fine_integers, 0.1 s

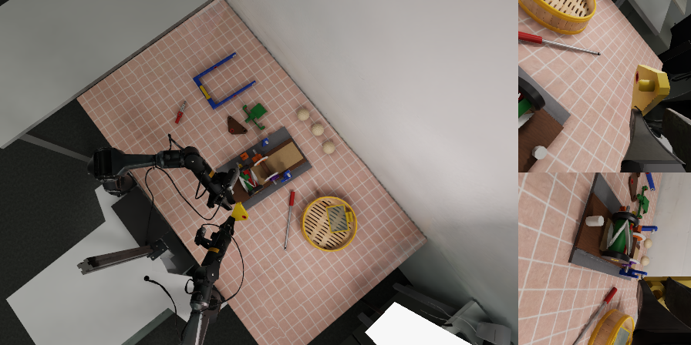R 261 -115 188, 71 40 -58, 54 22 82, 20. L 299 -71 235, 0 -82 -58, -72 -40 57, 23. Camera 341 -178 1400, 9 11 -99, 78 -63 0
26085,-11461,18809,13184,20730,11224,1951,29932,-7084,23507,20479,-8625,4453,2321

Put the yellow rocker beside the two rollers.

26099,-11468,18823,13192,20719,11227,0,30026,-8257,22963,20319,-8509,4406,2358
